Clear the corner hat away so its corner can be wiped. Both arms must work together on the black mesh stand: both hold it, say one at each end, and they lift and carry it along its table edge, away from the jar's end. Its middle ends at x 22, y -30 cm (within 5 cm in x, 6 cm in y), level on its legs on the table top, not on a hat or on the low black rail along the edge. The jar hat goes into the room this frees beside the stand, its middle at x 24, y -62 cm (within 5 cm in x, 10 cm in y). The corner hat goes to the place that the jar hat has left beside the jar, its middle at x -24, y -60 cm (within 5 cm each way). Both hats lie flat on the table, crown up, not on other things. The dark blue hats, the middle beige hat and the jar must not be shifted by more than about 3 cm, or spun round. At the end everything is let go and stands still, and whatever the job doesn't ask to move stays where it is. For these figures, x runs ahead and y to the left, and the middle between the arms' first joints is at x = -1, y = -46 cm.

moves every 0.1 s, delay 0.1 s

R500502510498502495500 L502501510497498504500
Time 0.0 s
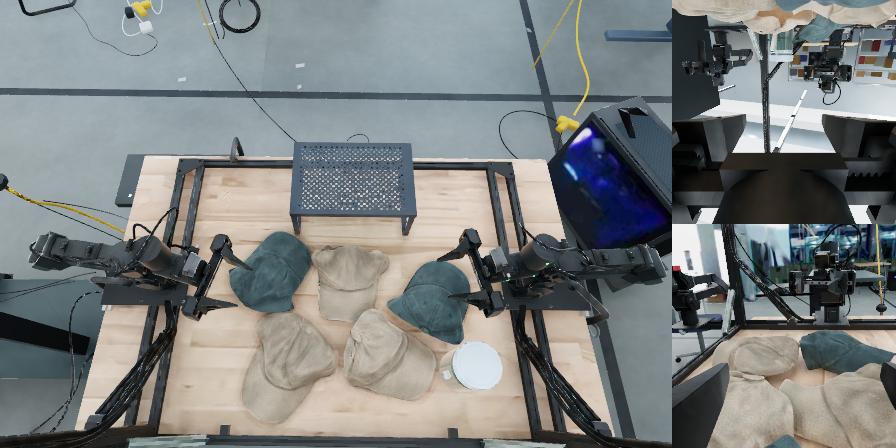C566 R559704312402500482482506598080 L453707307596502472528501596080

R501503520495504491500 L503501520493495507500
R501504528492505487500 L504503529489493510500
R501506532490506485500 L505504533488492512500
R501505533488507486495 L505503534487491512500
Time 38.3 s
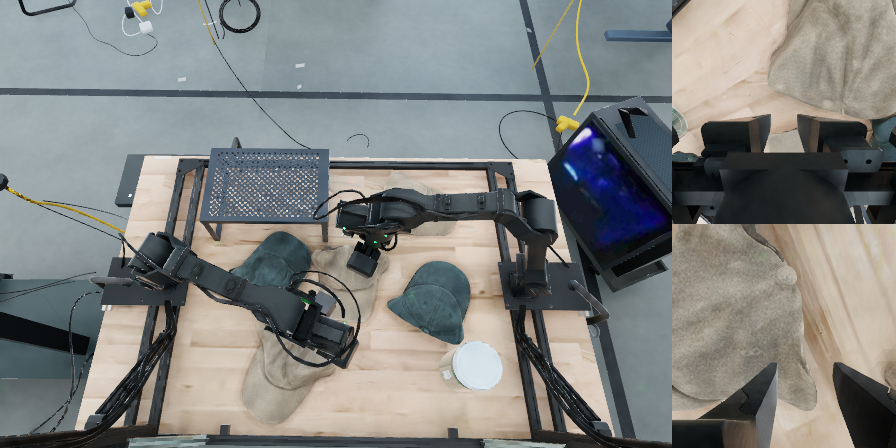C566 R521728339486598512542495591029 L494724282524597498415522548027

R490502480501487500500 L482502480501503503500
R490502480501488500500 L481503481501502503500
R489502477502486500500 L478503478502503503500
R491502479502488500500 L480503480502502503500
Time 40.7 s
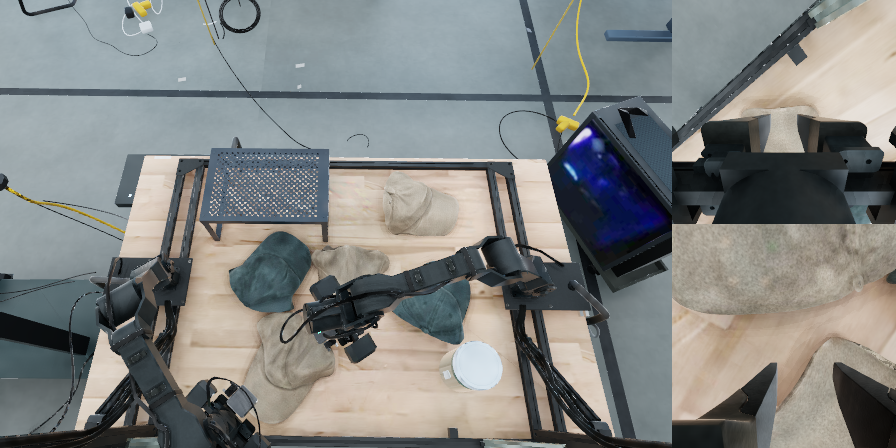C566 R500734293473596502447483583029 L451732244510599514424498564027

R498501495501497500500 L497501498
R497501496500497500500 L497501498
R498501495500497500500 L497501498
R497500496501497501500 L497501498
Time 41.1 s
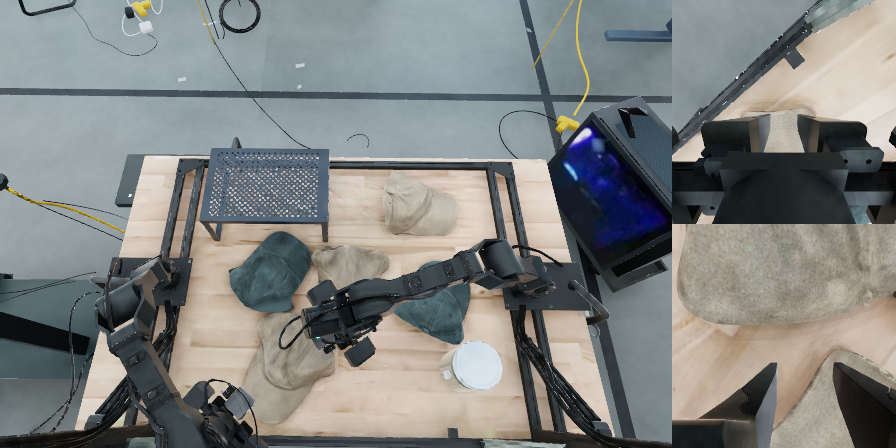C566 R499734291473596501444483581029 L450732243510598515424498565027

R498501497 L498501499
hold
hold
hold
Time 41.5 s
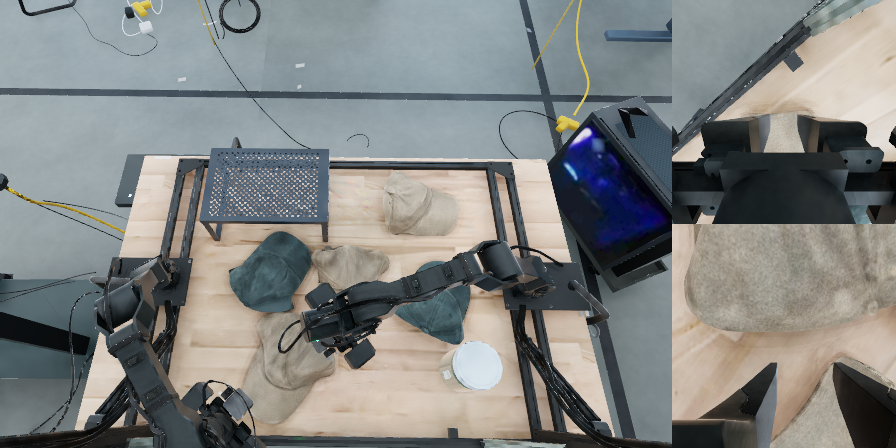C566 R498735290472596501442482579029 L449733243509598515424498565027

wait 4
R500511500 L500511499
R499521500 L500522499
R500529500 L501530499
R499528499 L500528499
R500520499 L501520500
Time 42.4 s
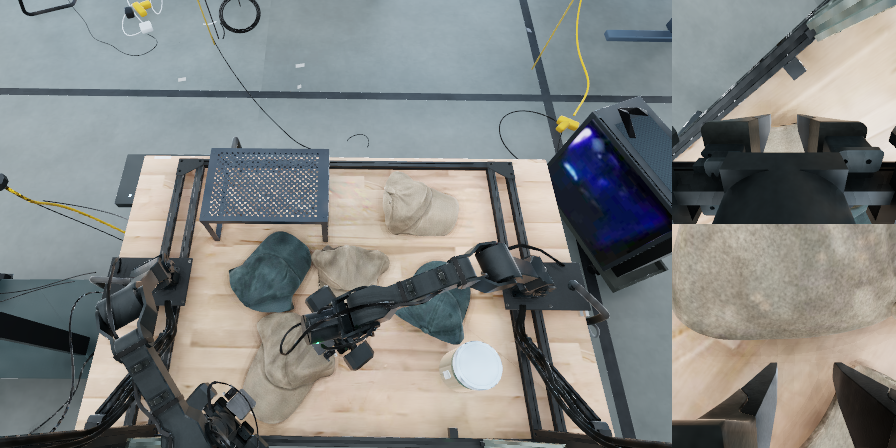C566 R498743290472596501442482579029 L449741243509598515424497565027

R500516500 L501516500
R500514500 L501514501
R500510500 L500510500
R497505498 L504504503
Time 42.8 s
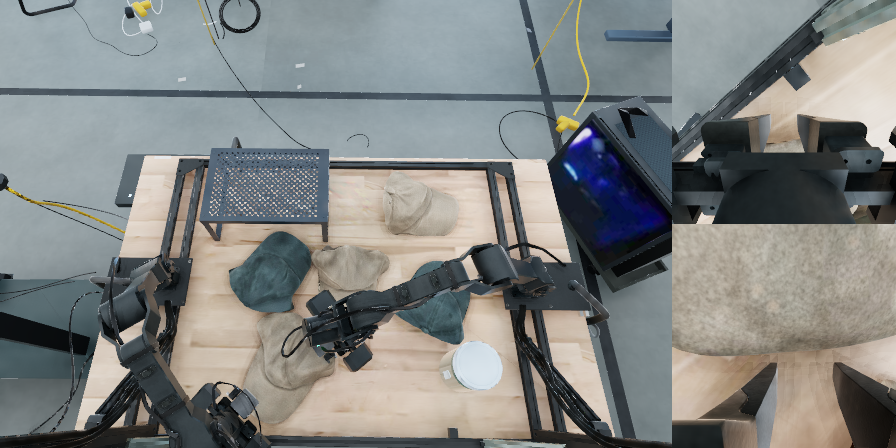C566 R498749290472596501442482579029 L449748243509598515424497565027

R495503496 L506501505
R494502495 L507501506
R497501497 L504501504
R497500498 L503500503
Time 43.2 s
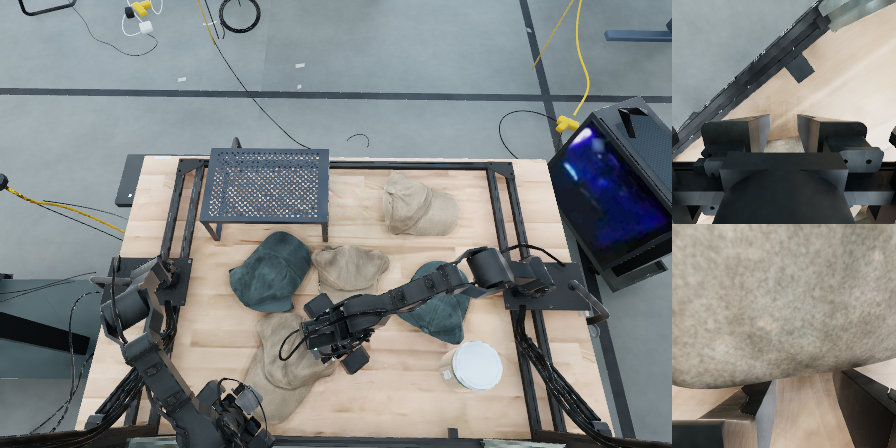C566 R496751288472596501442482579029 L451749245509598515423497564027

R497499497 L503500503
R497500497 L503499504
R497499497 L503500504
R496499497 L505499504
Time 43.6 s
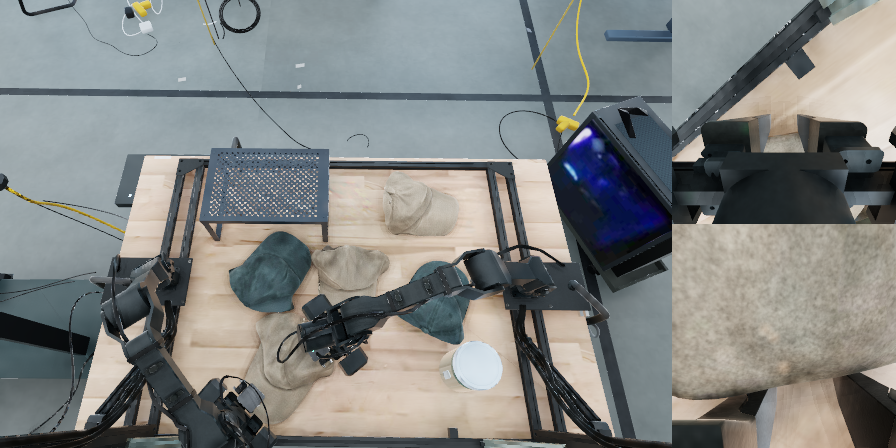C566 R496751288473596502442482579029 L452749246509599514424497565027

R496498496 L504499504
R497499496 L504500504
R498498497 L504499503
R499498497 L503500503
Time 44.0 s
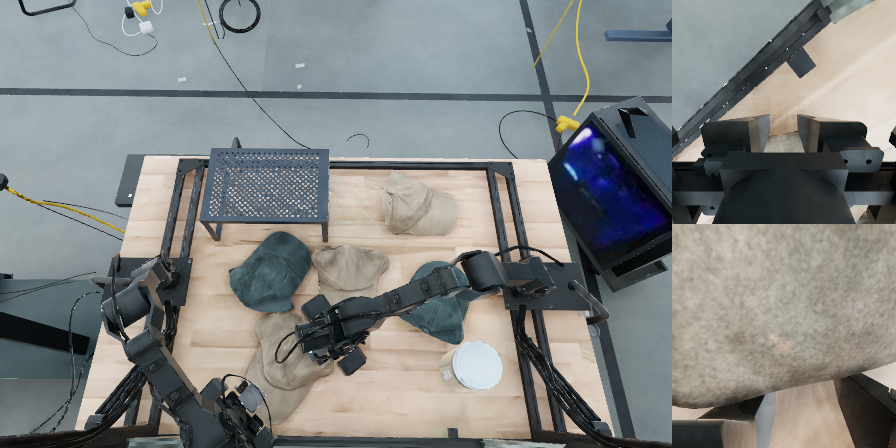C566 R495751288474596503442482580029 L452749246508599513424498565027

R499499497 L503500503
R499499496 L503500503
R499498497 L503499503
R498497497 L503500503
R498498497 L503500503
R499491491 L504492499
R499484484 L506485494
R499477486 L506478494
R500474491 L505476498
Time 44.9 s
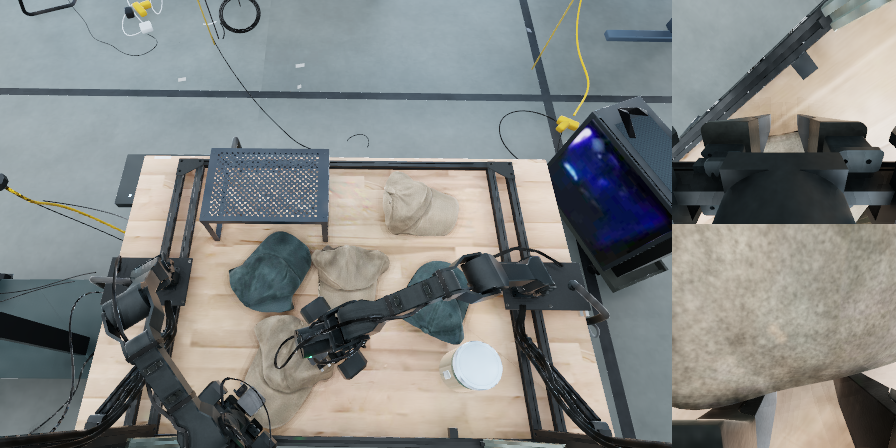C566 R495748286474597504442482579029 L452745243508599512425498566027

R498482495 L505484502
R498491496 L504494503
R498496496 L504500504
R498497496 L504500503
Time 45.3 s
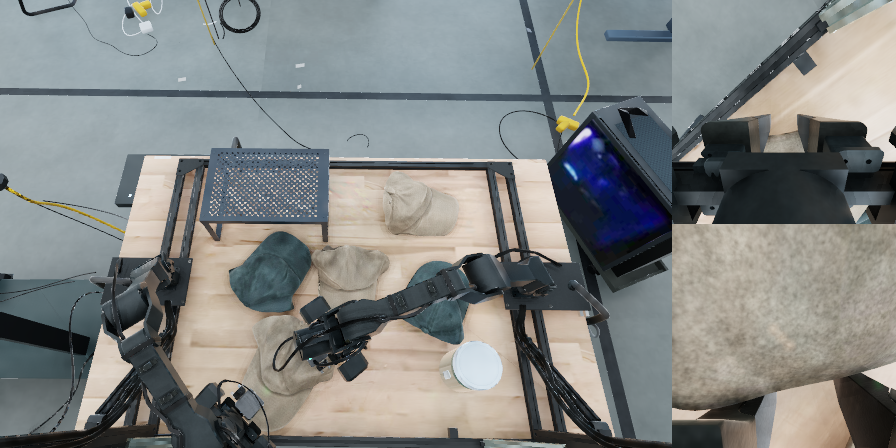C566 R495743285474597504442481579029 L452740242507599512425497566027

R498497496 L505500503
R498497497 L504500504
R498496496 L504500504
R498497496 L504500504
R499497496 L504499504
R498496496 L504499504
R505493491499502501500 L506495503502503499500
R510488488499505501500 L508491503502505498500
R520489481499510500500 L512490502502510498500
R525493476500513500500 L515494504502513498500
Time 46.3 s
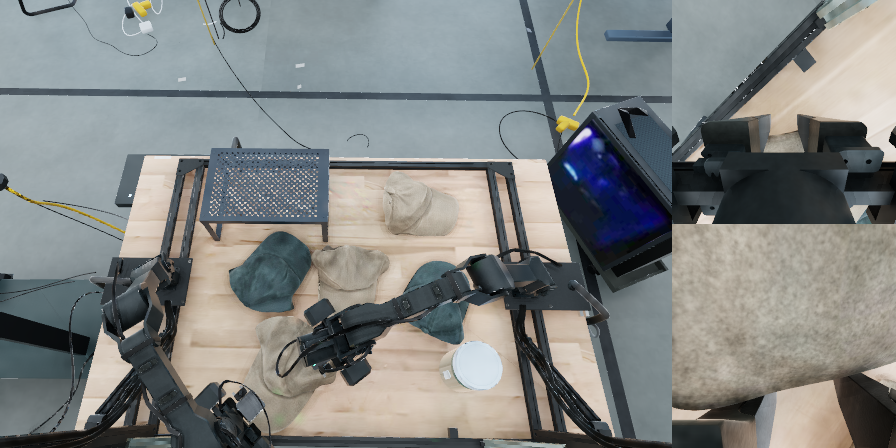C566 R499741282475597506446481582029 L453739242508599513428497570027

R519494480500510500500 L513497504501510498500
R519496481499511500500 L514498505501510497500
R523496478499513500500 L517498506502512497500
R518496482500510501500 L514498505502510498500
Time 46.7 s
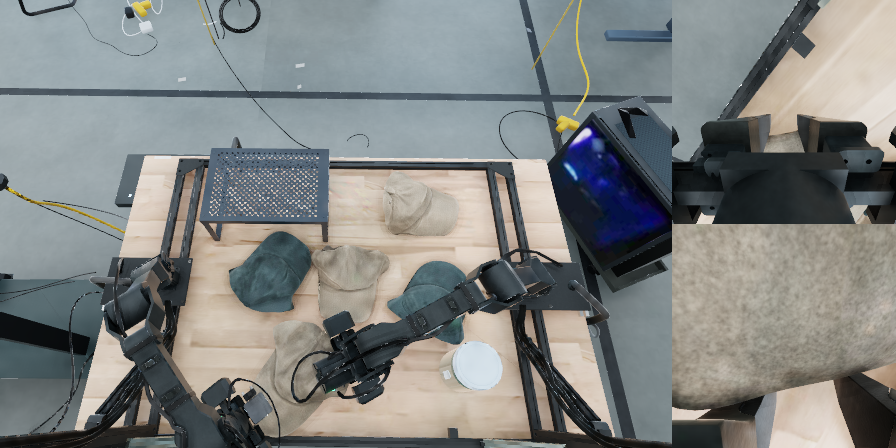C566 R508740275478597511460481590029 L456738243511599512441497581027

R518497482500511501500 L516498507501510498500
R523498481500514500500 L520498509501512497500
R517497484499510500500 L516499508501509497500
R516497486499511500500 L517498509501510497500
